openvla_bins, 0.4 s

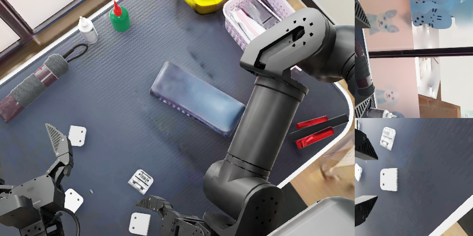R -82 224 883, -60 4 80, -18 97 -19, 65. L -305 26 805, -40 -81 43, 91 -40 8, 108. Camera 960, 0 -19 -98

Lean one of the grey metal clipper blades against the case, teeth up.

128 131 141 128 128 129 143 128 128 128 128 128 128 255
